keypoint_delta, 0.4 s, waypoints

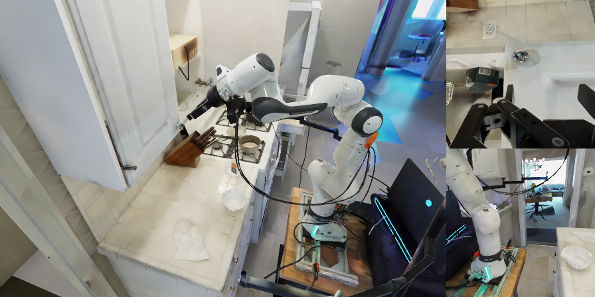R -113 443 806, -70 65 29, -38 0 -93, 80. Camera 1041, 0 61 80, 100 0 0

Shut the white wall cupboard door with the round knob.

R499497501498500496501500504
